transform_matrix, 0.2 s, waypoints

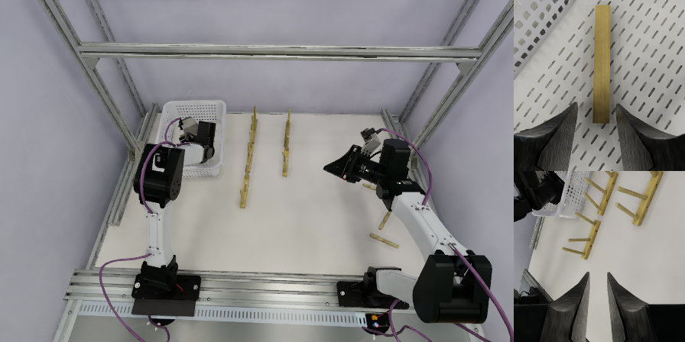R 320 -175 218, 65 67 -36, 32 -67 -67, 16. L 514 311 32, 63 53 -56, 63 -78 -3, 39. Camera -181 15 928, 56 3 -83, 4 -100 -1
right matrix: 0.689 0.317 0.652 0.320 -0.326 -0.668 0.669 -0.175 0.648 -0.673 -0.357 0.218; gripper: 0.016
left matrix: 0.455 0.626 0.634 0.514 0.330 -0.779 0.533 0.311 0.827 -0.034 -0.561 0.032; gripper: 0.039

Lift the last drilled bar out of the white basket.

right matrix: 0.687 0.320 0.652 0.320 -0.320 -0.672 0.668 -0.175 0.652 -0.667 -0.360 0.217; gripper: 0.015
left matrix: 0.446 0.628 0.638 0.514 0.338 -0.778 0.530 0.307 0.829 -0.021 -0.559 0.025; gripper: 0.038
